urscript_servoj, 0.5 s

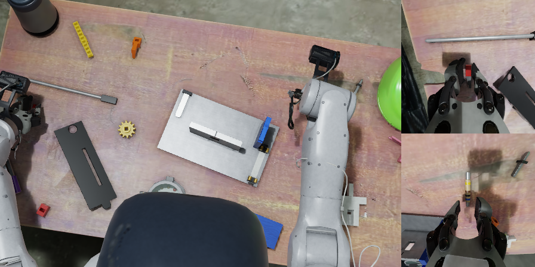R joints -58 -85 85 -71 -86 13 77, 505 -251 59, 28 -3 -96, -15 -99 -1, 34. L joints 89 -77 -116 -82 79 -36 -45, 382 452 31, 57 -8 -82, -13 -99 0, 13. Camera 181 -15 1303, 15 2 -99, 15 -99 0
servoj([-1.0176, -1.4892, 1.4880, -1.2463, -1.4939, 0.2204, 1.3488]) # right
rq_move(183) # right
servoj([1.5523, -1.3415, -2.0260, -1.4394, 1.3721, -0.6212, -0.7842]) # left
rq_move(228) # left

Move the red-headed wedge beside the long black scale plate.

servoj([-0.9940, -1.4848, 1.4676, -1.2037, -1.4847, 0.2386, 1.3452]) # right
rq_move(187) # right
servoj([1.5616, -1.3250, -2.0101, -1.4396, 1.3507, -0.6069, -0.7787]) # left
rq_move(255) # left
